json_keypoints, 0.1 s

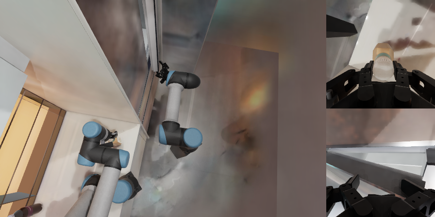R 653 -442 747, 79 23 56, -44 86 26, 85. L 288 152 999, 0 0 -100, 36 93 0, 37. Camera -15 -25 2083, 24 -17 -96, -58 -81 0
{"right": {"points": [558.2, -470.1, 679.3, 676.0, -487.4, 733.5, 630.5, -397.3, 760.5]}, "left": {"points": [287.7, 152.3, 1119.0, 297.7, 178.9, 999.0, 277.5, 126.1, 999.0]}}

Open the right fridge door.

{"right": {"points": [541.2, -494.4, 666.7, 657.2, -514.0, 724.4, 608.6, -426.5, 756.1]}, "left": {"points": [287.7, 152.4, 1119.0, 291.1, 161.9, 999.0, 284.0, 143.2, 999.0]}}
